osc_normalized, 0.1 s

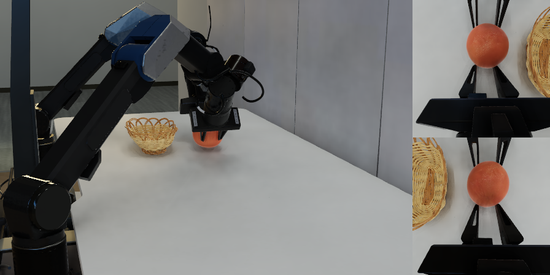R 387 79 38, 9 72 -69, 99 -11 2, 36. L 396 160 33, -3 -68 -73, -100 9 -3, 37. Camera 24 -1204 349, 26 94 -23, 96 -26 0

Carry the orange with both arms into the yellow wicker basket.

[-0.001, 0.000, 0.018, 0.000, 0.000, 0.000, 0.27, -0.003, 0.002, 0.022, 0.000, 0.000, 0.000, 0.26]
